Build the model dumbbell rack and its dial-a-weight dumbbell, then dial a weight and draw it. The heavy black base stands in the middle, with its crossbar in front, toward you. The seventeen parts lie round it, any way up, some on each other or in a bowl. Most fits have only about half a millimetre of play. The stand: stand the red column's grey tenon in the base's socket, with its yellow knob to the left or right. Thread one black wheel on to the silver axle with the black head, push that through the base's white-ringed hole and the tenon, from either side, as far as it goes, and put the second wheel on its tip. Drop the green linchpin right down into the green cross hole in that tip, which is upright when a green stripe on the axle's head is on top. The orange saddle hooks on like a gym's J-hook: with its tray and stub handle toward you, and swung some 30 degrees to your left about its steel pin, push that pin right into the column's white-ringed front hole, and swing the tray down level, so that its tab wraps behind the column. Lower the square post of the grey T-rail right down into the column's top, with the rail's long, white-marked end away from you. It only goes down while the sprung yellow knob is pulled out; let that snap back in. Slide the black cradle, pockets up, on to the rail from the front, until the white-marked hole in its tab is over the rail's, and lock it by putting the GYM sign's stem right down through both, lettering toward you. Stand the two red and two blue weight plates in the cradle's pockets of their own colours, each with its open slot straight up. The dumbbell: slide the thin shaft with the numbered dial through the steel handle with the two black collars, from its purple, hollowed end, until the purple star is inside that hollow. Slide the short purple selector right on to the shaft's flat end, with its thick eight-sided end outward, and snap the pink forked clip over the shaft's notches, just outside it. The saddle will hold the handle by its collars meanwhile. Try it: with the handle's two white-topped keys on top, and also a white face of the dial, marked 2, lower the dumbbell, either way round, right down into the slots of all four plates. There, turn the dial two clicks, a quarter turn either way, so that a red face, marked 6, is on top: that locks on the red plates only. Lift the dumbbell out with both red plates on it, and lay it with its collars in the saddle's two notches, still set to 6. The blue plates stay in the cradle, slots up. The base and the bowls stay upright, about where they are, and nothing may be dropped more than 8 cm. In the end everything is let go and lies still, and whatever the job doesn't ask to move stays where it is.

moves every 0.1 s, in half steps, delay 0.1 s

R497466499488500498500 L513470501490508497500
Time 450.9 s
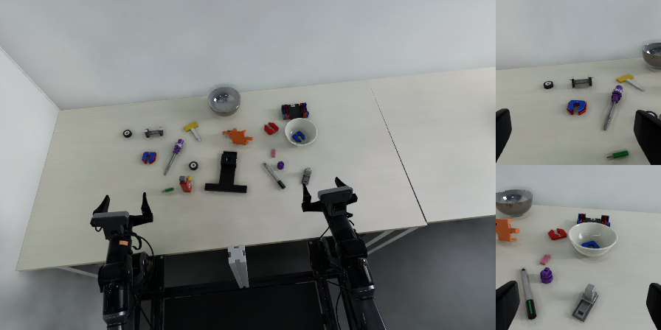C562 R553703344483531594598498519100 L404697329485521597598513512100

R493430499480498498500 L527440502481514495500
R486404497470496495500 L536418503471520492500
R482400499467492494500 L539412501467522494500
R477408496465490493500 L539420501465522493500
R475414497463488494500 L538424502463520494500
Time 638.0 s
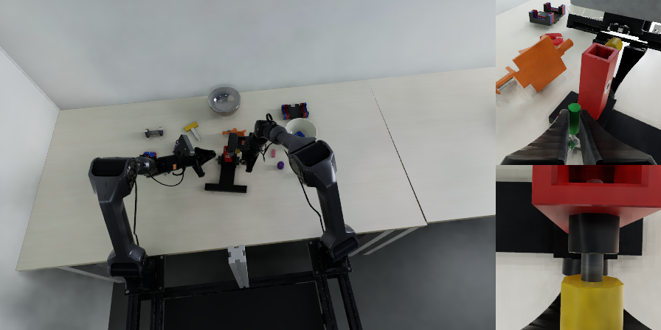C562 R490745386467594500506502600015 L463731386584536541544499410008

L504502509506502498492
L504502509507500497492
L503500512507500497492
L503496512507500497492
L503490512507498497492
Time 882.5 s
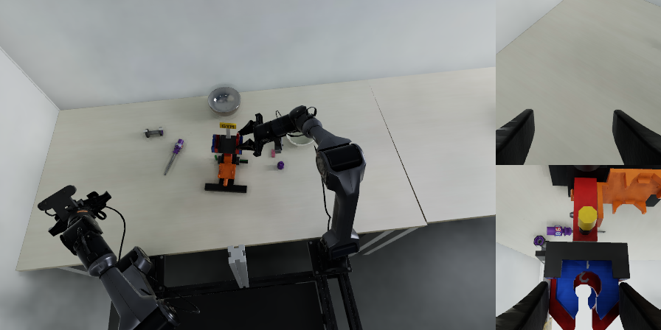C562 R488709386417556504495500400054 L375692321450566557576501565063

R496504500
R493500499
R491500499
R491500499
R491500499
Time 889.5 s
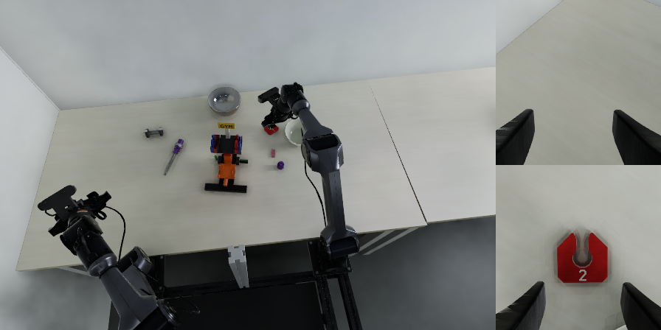C562 R522735425483597518580503559058 L375692321450566557576501565063

R493510505
R492510506
R493510503
R496510500
R499508498
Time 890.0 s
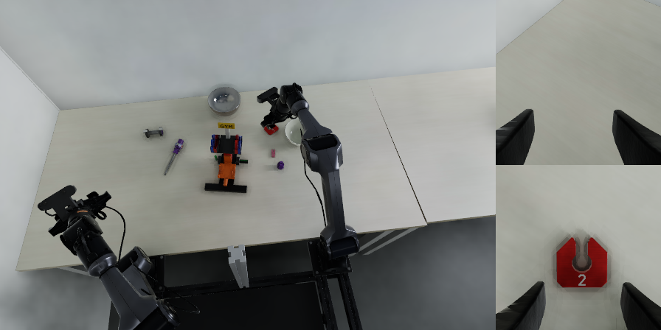C562 R521736426483597520580501560058 L375692321450566557576501565063

R502504499
hold
hold
hold
R499518503
R498532505
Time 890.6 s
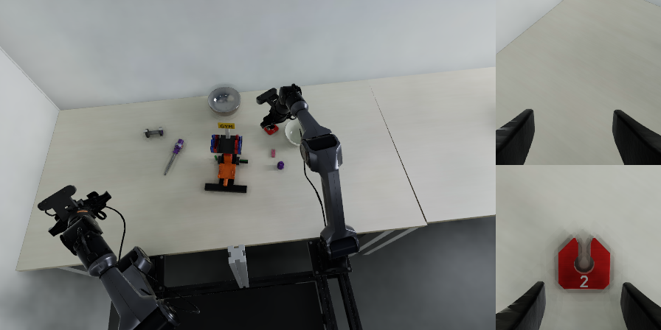C562 R521737426483597520579501561058 L375692321450566557576501565063

R496538506
R496532502
R496526502
R495520504
R495518504
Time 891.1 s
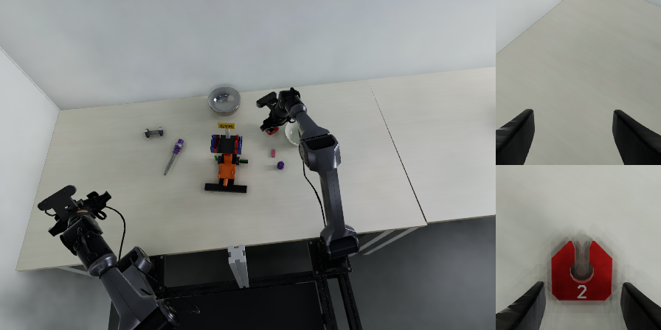C562 R521743427484597520580501561058 L375692321450566557576501565063

R496512502
R495510504
R495510504
R495516504
R495512504
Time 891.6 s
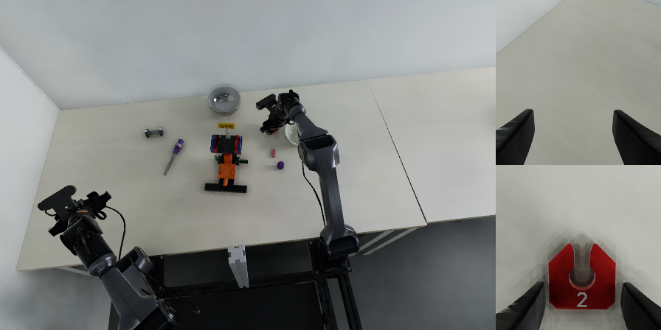C562 R521746427484597519579501561058 L375692321450566557576501565063

R495506504
R497500503
R497500503
R497498503
R497498503
R497498503
R497496503
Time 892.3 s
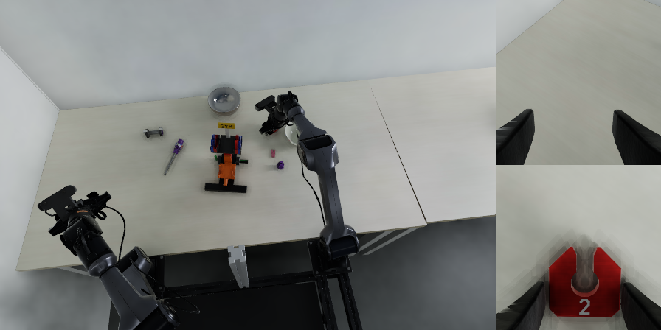C562 R520748427484597519579501561058 L375692321450566557576501565063

R499496503
hold
hold
hold
R499498498500500500460
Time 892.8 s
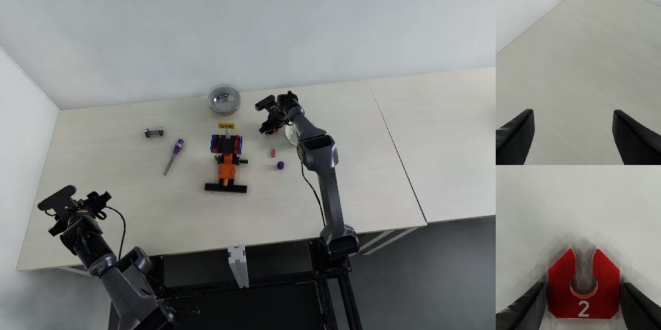C562 R520748427484597520579501561058 L375692321450566557576501565063

R499498498500500500460
R499500498500500500460
R500500500500500500460
R499500498500500500460
hold
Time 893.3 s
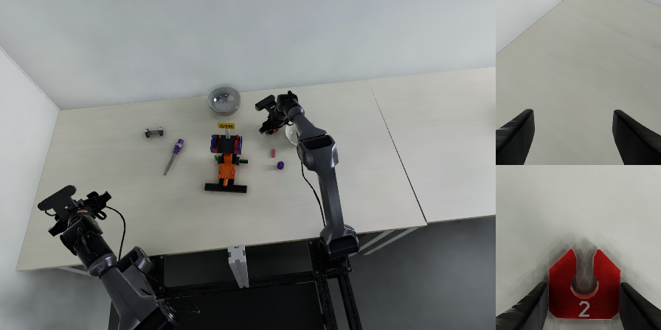C562 R520748427484597520579501561054 L375692321450566557576501565063

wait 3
R502484499 L518498527500514496465
R502470499 L537498552499528492465
R502468499 L535498553499528492479
R502460499 L542496556499532492500
R503452503 L551494561499534492500
